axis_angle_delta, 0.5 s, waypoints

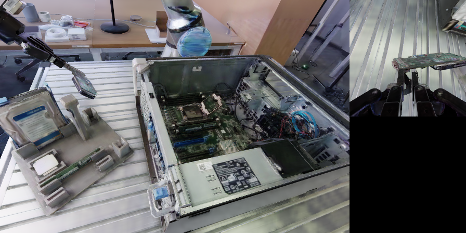R 449 103 98, -71 12 -70, -9 96 27, 12. Camera 269 689 418, -28 -64 -72, -95 29 12

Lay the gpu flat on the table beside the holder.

position: 0.2 -1.5 -0.6; rotation: -0.28 0.90 -0.35 3.6; gripper: 0.0
